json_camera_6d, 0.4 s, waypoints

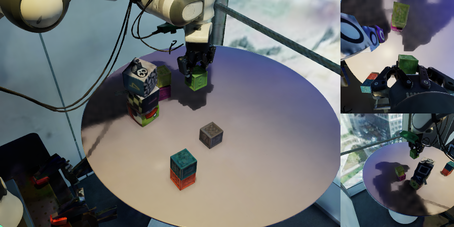R 84 -121 1058, 1 74 67, 79 -41 45, 56. Camera 807, 0 -72 -69
{"arm": {"position": [0.084, -0.121, 1.058], "rotation": [-0.609, -0.530, 0.590, 0.793, -0.415, 0.446], "gripper": 0.056}}

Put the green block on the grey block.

{"arm": {"position": [0.136, -0.020, 1.005], "rotation": [-0.592, -0.556, 0.583, 0.806, -0.405, 0.432], "gripper": 0.016}}
